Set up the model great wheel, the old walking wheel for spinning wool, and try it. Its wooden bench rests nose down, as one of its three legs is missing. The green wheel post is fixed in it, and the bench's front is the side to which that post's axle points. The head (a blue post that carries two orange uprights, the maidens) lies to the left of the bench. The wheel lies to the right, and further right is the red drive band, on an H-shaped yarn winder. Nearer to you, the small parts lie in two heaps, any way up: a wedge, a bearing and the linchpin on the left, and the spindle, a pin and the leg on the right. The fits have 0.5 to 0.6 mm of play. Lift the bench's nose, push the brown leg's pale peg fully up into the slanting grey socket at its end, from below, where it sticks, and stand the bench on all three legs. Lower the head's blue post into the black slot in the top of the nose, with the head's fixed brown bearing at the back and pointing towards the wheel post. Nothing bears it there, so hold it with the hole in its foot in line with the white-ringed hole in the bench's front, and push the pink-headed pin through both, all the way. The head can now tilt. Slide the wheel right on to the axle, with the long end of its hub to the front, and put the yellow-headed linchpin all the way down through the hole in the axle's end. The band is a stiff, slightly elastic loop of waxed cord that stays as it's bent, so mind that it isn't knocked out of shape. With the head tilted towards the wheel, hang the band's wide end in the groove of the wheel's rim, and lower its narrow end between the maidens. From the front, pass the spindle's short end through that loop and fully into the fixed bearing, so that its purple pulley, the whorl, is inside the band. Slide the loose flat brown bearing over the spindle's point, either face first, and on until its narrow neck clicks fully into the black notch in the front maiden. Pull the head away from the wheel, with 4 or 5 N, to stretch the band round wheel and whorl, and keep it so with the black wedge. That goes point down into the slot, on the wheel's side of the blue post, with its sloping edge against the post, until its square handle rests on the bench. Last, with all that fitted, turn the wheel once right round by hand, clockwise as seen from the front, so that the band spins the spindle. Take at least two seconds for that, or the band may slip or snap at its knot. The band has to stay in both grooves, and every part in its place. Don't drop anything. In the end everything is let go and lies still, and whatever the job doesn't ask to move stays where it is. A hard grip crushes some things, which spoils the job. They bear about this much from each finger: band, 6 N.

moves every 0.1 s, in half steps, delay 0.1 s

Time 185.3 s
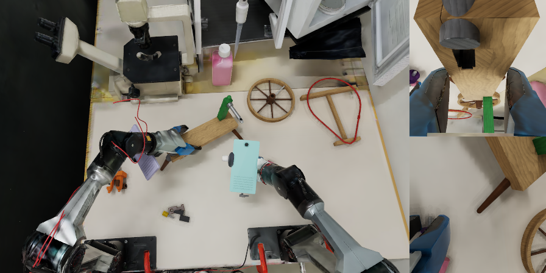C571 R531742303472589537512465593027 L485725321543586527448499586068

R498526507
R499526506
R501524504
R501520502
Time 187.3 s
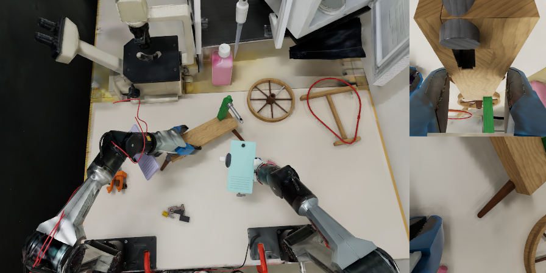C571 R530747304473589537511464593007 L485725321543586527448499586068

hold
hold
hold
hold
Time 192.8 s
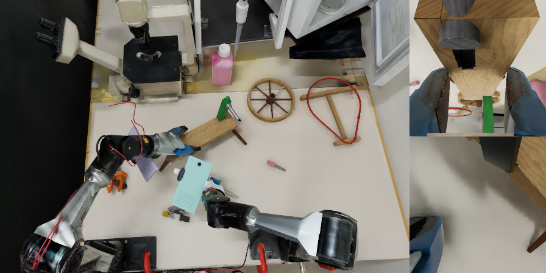C571 R498747288484589543537465586007 L485726321545584529448498586068

hold
R500502500500502500516
R500502500500502500516
R502502499500500500511
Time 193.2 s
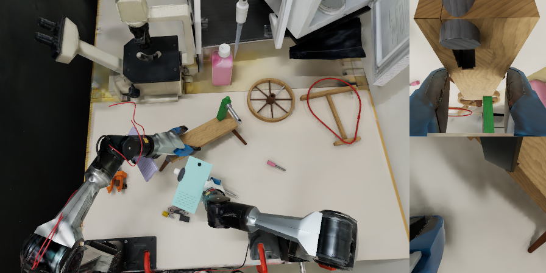C571 R498747288484589543537465586016 L485726321545584529448498586068

hold
hold
hold
hold
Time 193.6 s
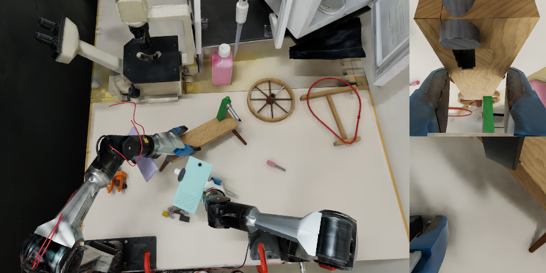C571 R498747287484589543537465586021 L485726321545584529449498586068

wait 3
R514470489497502503500
R528442475492502506500
R575430481487504506505
R616430489483504504505
R648456509481506495506
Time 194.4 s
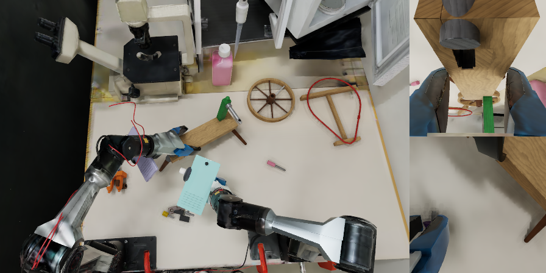C571 R501740285480589541538469587024 L485726321545584529449498586068

R665482517480504485500
R667504520478504479500
R663512521475502479500
R660520521471502483500
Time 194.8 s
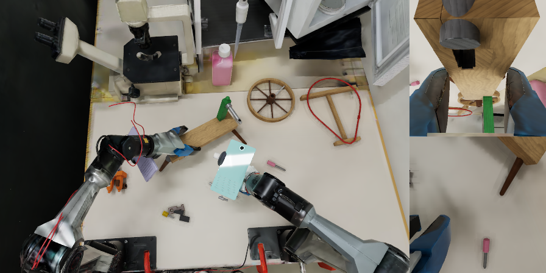C571 R527734290486593533541475588029 L485726321545584529449498586068

R657526520466502486500
R630536544462502494500
R606546571461504503500
R559532558475502507500
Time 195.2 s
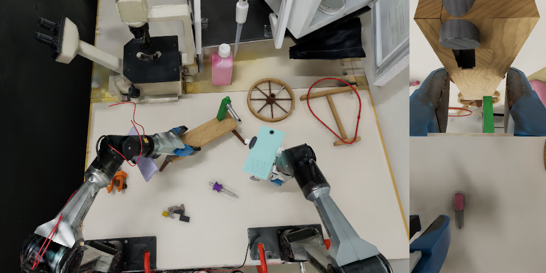C571 R556739296497599512543490590029 L485726321545584529449498586068

R521516529488502507500
R499502506497500505500
R494498499
R496498498
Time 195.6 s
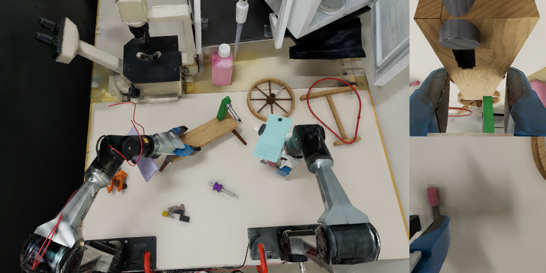C571 R561743302495600506543497590029 L485726321545584529449498586068

R496498498
R496498498
hold
hold
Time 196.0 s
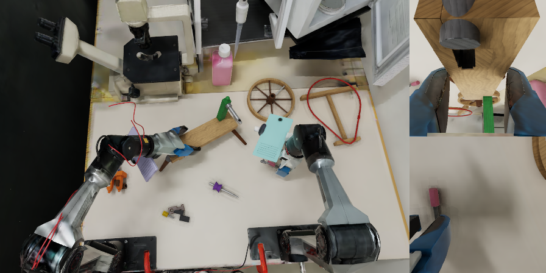C571 R561742302494600505543498590029 L485726321545584529449498586068

hold
hold
R485508507496502495500
R473514514494502489500
R468518515493502488500
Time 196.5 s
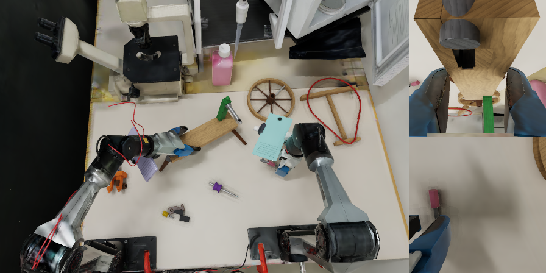C571 R560742302493600504543499590029 L485726321545584529449498586068

R480512511497502490500
R488514507498502491500
R492514506498500491500
R493516508499500493500
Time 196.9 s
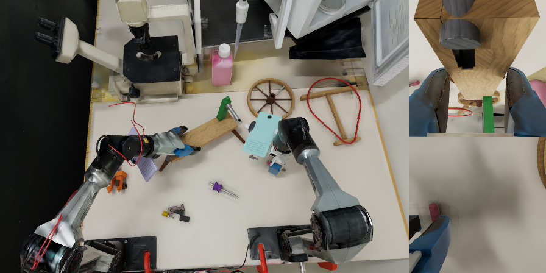C571 R555746304498600500545501590029 L485726321545584529449498586068

R492512509501500494500
R496514511
R499516511
R500518510
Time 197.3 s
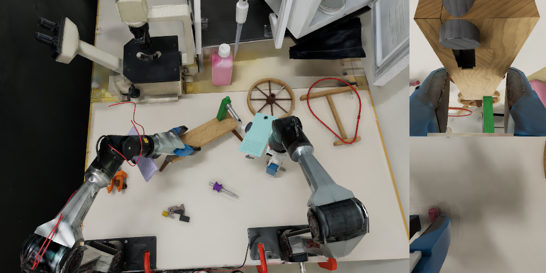C571 R554748304500600498545502589029 L485726321545584529449498586068

R501516507
R501512502
R502508499
R502506499
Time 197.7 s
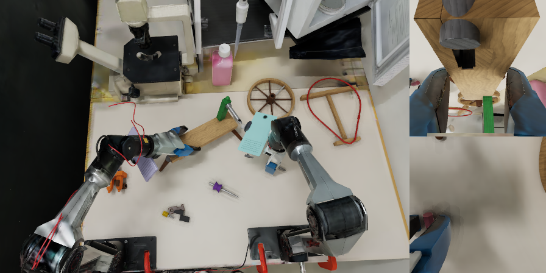C571 R554749305500600500545500589029 L485726321545584529449498586068

R504506499
R504506499
R502506499
R502504499
hold
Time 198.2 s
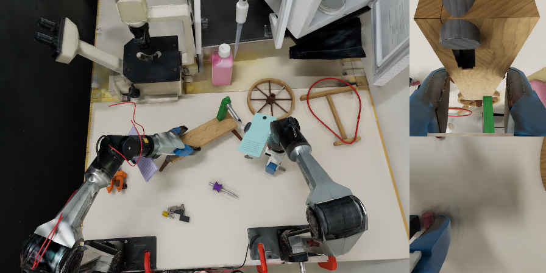C571 R554750305501600500545500589029 L485726321545584529449498586068

hold
R500498500500500500470
R500498500500500500470
R500498500500500500485
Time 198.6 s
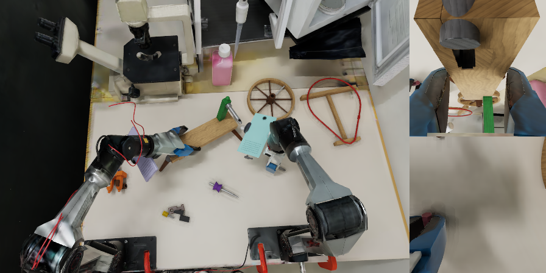C571 R554750305501600500545499590014 L485726321545584529449498586068

R500500500500500500488
R500498500500500500488
R500498500500500500488
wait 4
R504482499500494500490
R507464497498490501490
R521472488497460505490
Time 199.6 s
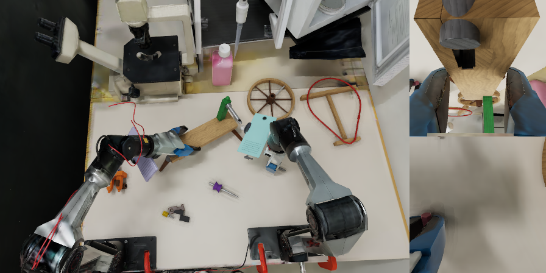C571 R554749304501600499544500590012 L485726321545584529449498586068

R536486481498432510490
R538496477499412511490
R530500471499404511490
R518492481503402510490
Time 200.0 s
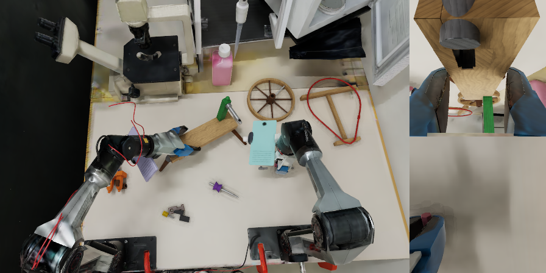C571 R560747302498600498509503600012 L485726321545584529449498586068

R511486491508400509490
R503482500509400505490
R498482504511402501490
R495486509510402500490
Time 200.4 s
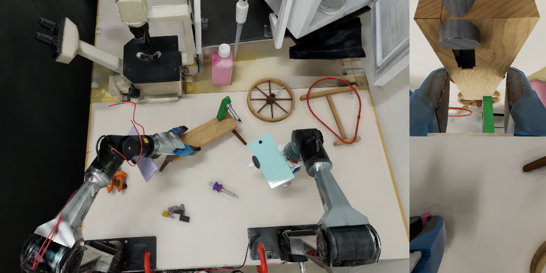C571 R562745300495600498454499589012 L485726321545584529449498586068

R496488514510402497490
R497492518509400495490
R498496522508400494490
R500504526508400494490
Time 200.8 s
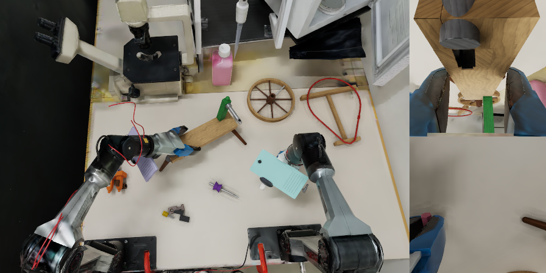C571 R560743301495600498414497551012 L485726321545584529449498586068

R501508527507402492490
R502518522505426493490
R503526516503448495490
R503534513503474497490
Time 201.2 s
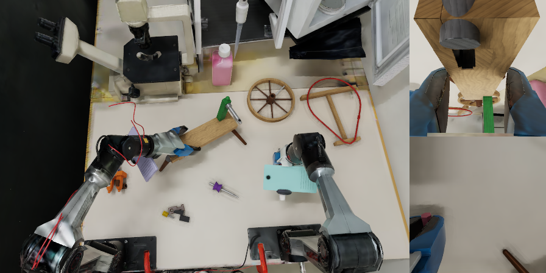C571 R560744303498600499400498507012 L485726321545584529449498586068

R503536510504488499490
R503524510
R503512510
R503504510
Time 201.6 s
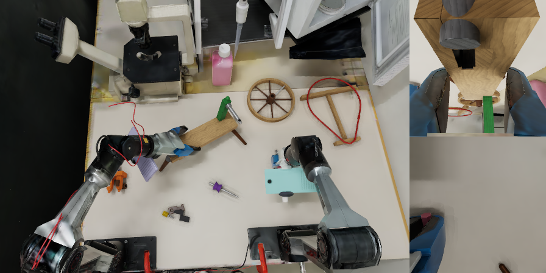C571 R560749303499600499400499497012 L485726321545584529449498586068

R502502509
R502502506
hold
hold
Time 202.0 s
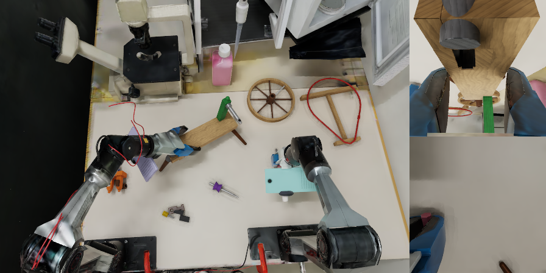C571 R560750304499600500400499496012 L485726321545584529449498586068

R500500500500500500517
R500500500500500500517
R500500500500500500513
hold
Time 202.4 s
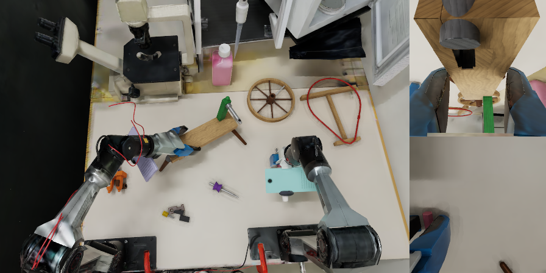C571 R560750304499600500400499496028 L485726321545584529449498586068

hold
hold
hold
hold
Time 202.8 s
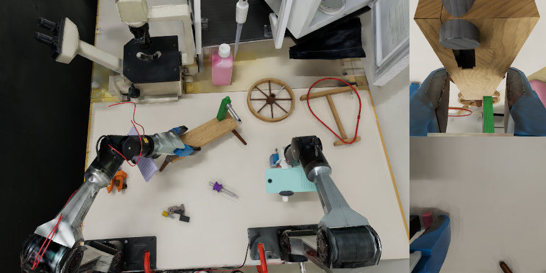C571 R560750304499600500400499496028 L485726321545584529449498586068

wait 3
R500480497500514503500
R501460494502528506500
R502452493506564511500
R500452490508594517500
R497460487508612522500
R494466487508618527500
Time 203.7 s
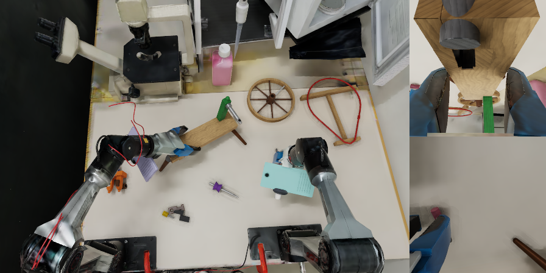C571 R562744304496600505405495529028 L485726321545584529449498586068

R496472485506620526500
R496478483504620527500
R496484483503620529500
R495488484501618530500
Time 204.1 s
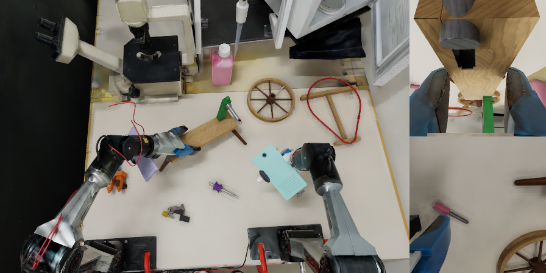C571 R562740303491599513437484576028 L485726321545584529449498586068

R493492485501618530500
R494492489501618530500
R493494495504618530500
R493494498505618532500
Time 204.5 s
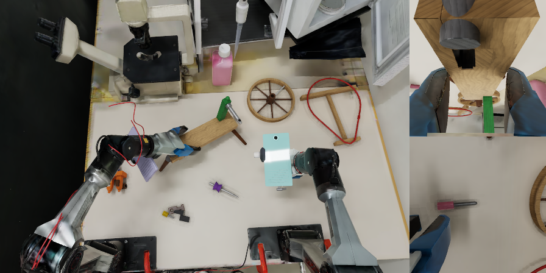C571 R563739300489597520499480598028 L485726321545584529449498586068

R493496498508618532500
R493494498508618532500
R491492495509618534500
R491490492510616535500
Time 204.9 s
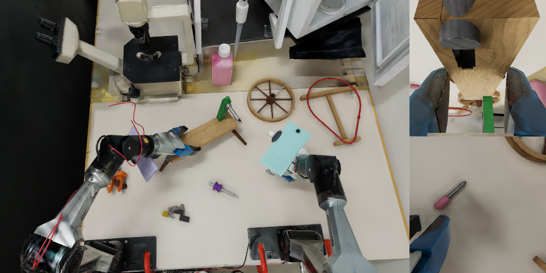C571 R563739300492595531569482571028 L485726321545584529449498586068

R492486486514614537500
R491484482517612540500
R492486486513574528500
R493492495507538515500
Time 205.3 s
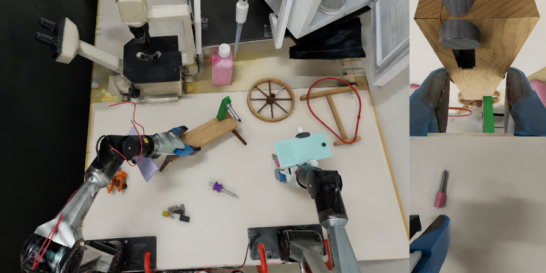C571 R563737297498592540598493520028 L485726321545584529449498586068

R493494501504510505500
R494496502
R496496501
R496496501
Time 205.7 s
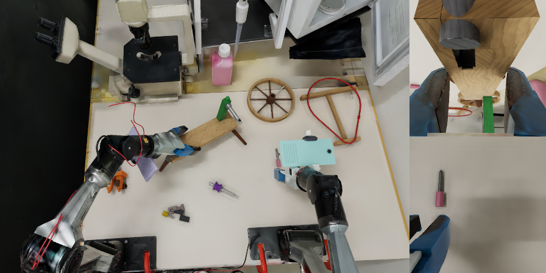C571 R563737296500591542600498504028 L485726321545584529449498586068

R496498501
R496498501
hold
hold
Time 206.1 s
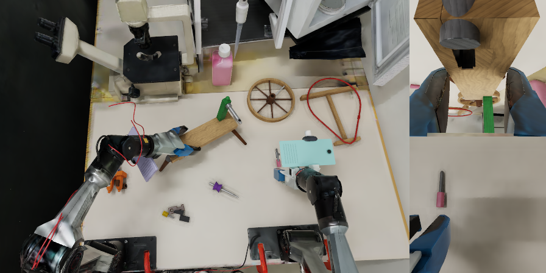C571 R562736296500590543600499504028 L485726321545584529449498586068

hold
R497518512
R496534524
R496538527500498500500
R496538524
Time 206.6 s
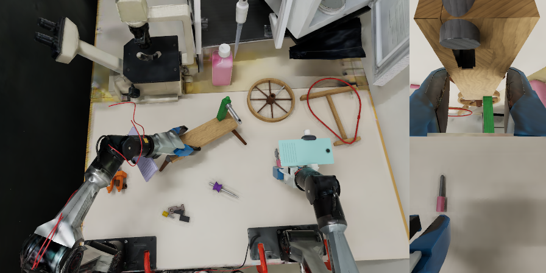C571 R562738299499590545600499504028 L485726321545584529449498586068

R498536520
R498528517
R498526514
R498520510498498501500
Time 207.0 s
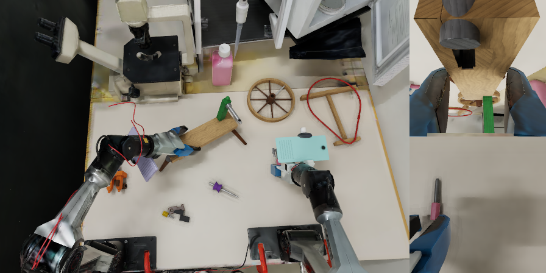C571 R562744302499590544600499504028 L485726321545584529449498586068

R498518507
R499518506
R498522504
R499522506
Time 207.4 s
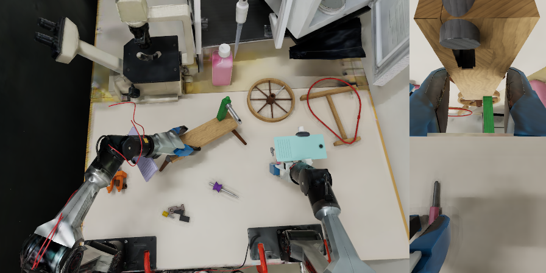C571 R561746303499590544600499505028 L485726321545584529449498586068

R500516503
R500510500
R499506498
R499506498
